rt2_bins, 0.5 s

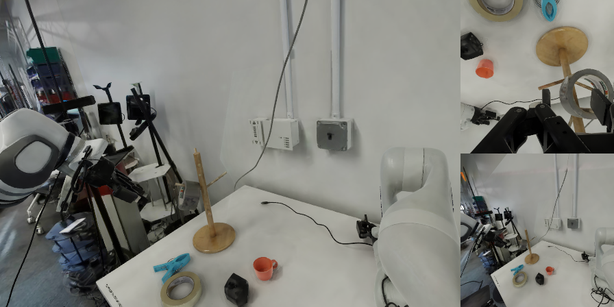R 406 264 289, 59 0 -81, 12 99 8, 48. Camera 303 -414 600, 50 80 -33, 81 -57 -15

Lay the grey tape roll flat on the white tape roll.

0 151 139 114 129 98 129 113
